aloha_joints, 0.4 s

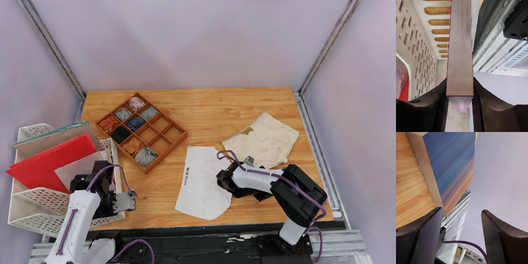R joints 45 102 51 -76 52 41, 186 -294 91, 30 -81 -49, 20 -45 87, 50. L joints 0 59 44 -80 -15 76, 111 380 120, -8 25 -97, -97 -23 2, 21. Camera -90 32 979, 52 -4 -85, -4 -100 2
[-0.009, 1.028, 0.774, -1.392, -0.256, 1.331, 0.24, 0.779, 1.775, 0.897, -1.322, 0.911, 0.719, 0.58]

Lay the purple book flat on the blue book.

[-0.009, 1.028, 0.774, -1.392, -0.256, 1.331, 0.00, 0.777, 1.781, 0.900, -1.305, 0.903, 0.722, 0.57]
